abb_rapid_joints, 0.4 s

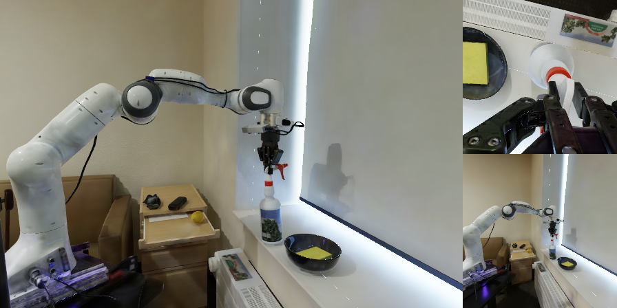R joints -34 45 -15 -53 8 95 -13, 552 -503 293, -6 1 -100, 55 83 -2, 21. Camera -380 -805 479, 89 44 -13, 45 -89 1
MoveAbsJ [-33.6,45.2,-14.8,-52.9,7.6,95.0,-13.0], vmax, fine, tool0;
g_MoveTo 21.1;

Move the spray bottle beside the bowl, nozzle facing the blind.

MoveAbsJ [-34.3,45.2,-14.7,-53.4,8.0,95.6,-13.7], vmax, fine, tool0;
g_MoveTo 59.7;
